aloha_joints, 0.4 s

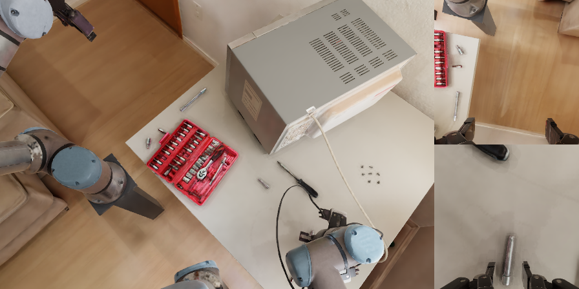R joints 68 -91 137 -137 -90 128, 388 -319 40, 0 0 -100, 50 -87 -1, 36. L joints 110 -120 107 -87 -91 8, 249 533 374, 18 4 -98, -22 97 0, 88. Camera 160 -116 928, 24 26 -93, 74 -67 0
[1.925, -2.097, 1.871, -1.515, -1.589, 0.137, 1.00, 1.181, -1.583, 2.394, -2.382, -1.567, 2.241, 0.41]

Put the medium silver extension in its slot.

[1.925, -2.097, 1.871, -1.515, -1.589, 0.137, 1.00, 1.147, -1.564, 2.457, -2.466, -1.567, 2.307, 0.34]
